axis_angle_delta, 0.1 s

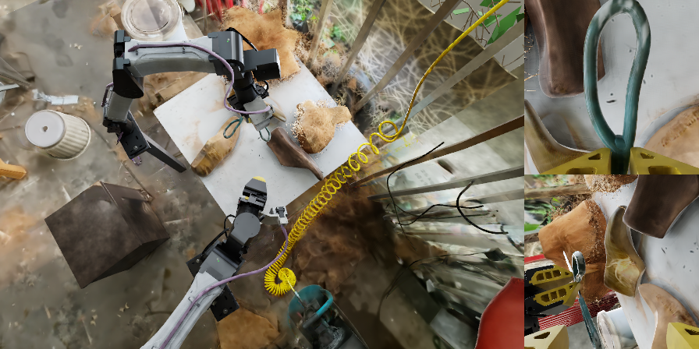R 283 -138 189, 69 59 -43, -34 -26 -90, 50. L 383 45 173, 0 -38 -93, -100 0 0, 9. Camera 236 -235 912, 10 16 -98, 85 -53 0

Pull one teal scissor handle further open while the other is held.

right position: -0.2 -0.1 0.6; rotation: -0.40 -0.40 0.83 2.0; gripper: 5.0
left position: 0.0 0.0 0.0; gripper: 0.0
